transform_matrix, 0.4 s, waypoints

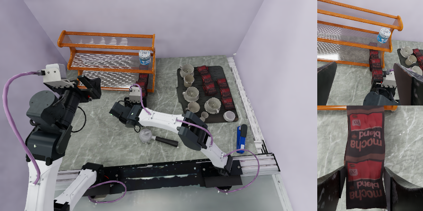R 337 98 103, 83 -13 -54, -14 -99 2, 57. L 276 245 442, 99 -15 -8, -13 -96 24, 88. Camera -100 17 957, 45 -3 -89, -7 -100 0
right matrix: 0.541 -0.144 0.828 0.337 -0.061 -0.989 -0.133 0.098 0.839 0.021 -0.544 0.103; gripper: 0.057
left matrix: 0.115 -0.128 0.985 0.276 0.223 -0.963 -0.151 0.245 0.968 0.237 -0.082 0.442; gripper: 0.088

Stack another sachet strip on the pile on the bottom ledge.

right matrix: 0.524 -0.161 0.837 0.446 -0.072 -0.987 -0.145 0.088 0.849 0.015 -0.528 0.085; gripper: 0.039
left matrix: 0.114 -0.128 0.985 0.276 0.223 -0.963 -0.151 0.245 0.968 0.237 -0.081 0.442
